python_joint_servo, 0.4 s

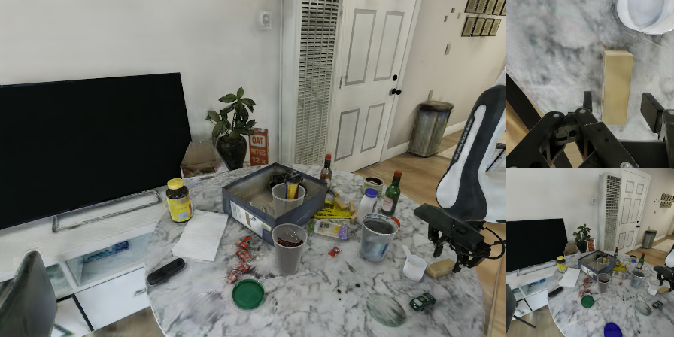R joints -30 21 14 -168 34 189 66, 252 -120 41, -3 0 -100, 90 -44 -2, 52. Camera 259 603 592, 66 -61 -45, -69 -72 -3
arm.servo_j([-0.522, 0.359, 0.242, -2.937, 0.585, 3.306, 1.143])
arm.gripper.move(0.052)

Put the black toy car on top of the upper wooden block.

arm.servo_j([0.333, 0.103, -0.441, -2.994, 0.264, 2.976, 1.596])
